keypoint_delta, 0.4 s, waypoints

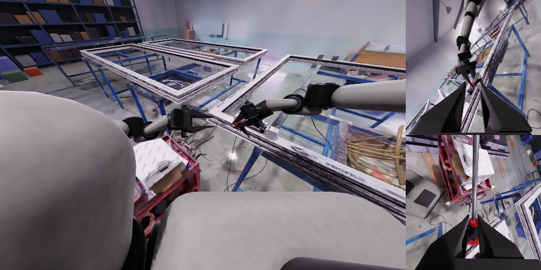R 131 306 352, -69 71 12, -36 -48 80, 16. L 25 236 288, 100 0 0, 0 71 -70, 27. Base. Camera 664, 0 72 70, 100 0 0

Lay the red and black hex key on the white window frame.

R521474500542525520554546496 L500500500500503497500496503
